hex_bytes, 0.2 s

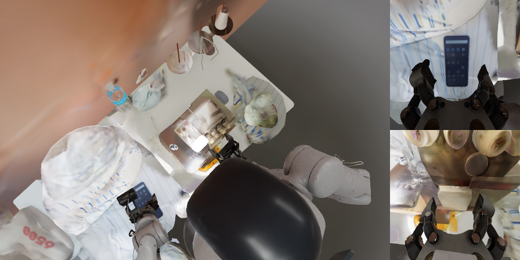R 95 1191 194, -68 28 68, 71 0 71, 91. L -212 1168 -58, -29 87 41, 84 2 54, 102. Camera 1269, 0 98 20, 100 0 0

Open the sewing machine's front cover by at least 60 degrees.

8008008337FD80E7FC734800800800800800800275
